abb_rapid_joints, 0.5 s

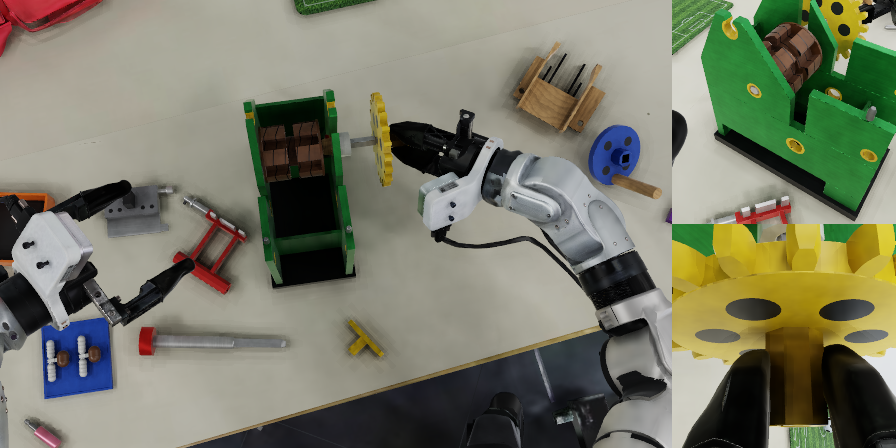R joints -46 -48 20 23 -11 -29 32, 401 -110 120, 66 69 -29, 46 -8 88, 19. L joints -73 87 -55 15 -76 12 -61, 341 151 229, 39 -86 -32, -91 -41 0, 81. Camera 149 32 835, 24 -7 -97, -27 -96 0
T_ROB_R: MoveAbsJ [-45.8,-47.6,20.3,23.4,-10.9,-28.8,31.6], vmax, fine, tool0;
T_ROB_R: g_MoveTo 19.1;
T_ROB_L: MoveAbsJ [-73.2,86.5,-54.6,15.4,-76.4,11.8,-61.1], vmax, fine, tool0;
T_ROB_L: g_MoveTo 81.0;

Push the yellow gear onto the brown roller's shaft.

T_ROB_R: MoveAbsJ [-47.2,-45.2,21.7,20.5,-12.7,-23.9,31.5], vmax, fine, tool0;
T_ROB_R: g_MoveTo 0.0;
T_ROB_L: g_MoveTo 81.8;
